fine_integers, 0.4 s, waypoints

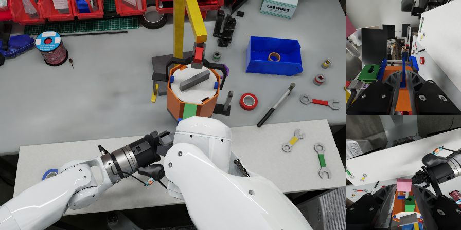R 306 -11 251, 35 -6 -93, 25 97 3, 30. L 402 -8 163, 41 -91 -3, -1 3 -100, 7. Camera 94 51 899, 44 -4 -90, -8 -100 0
30553,-1112,25103,3520,27560,-216,3024,40216,-835,16316,-4318,20248,-19584,671

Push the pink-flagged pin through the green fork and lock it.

31738,-522,24560,3397,27556,-259,0,40216,-835,16316,-4316,20247,-19586,0
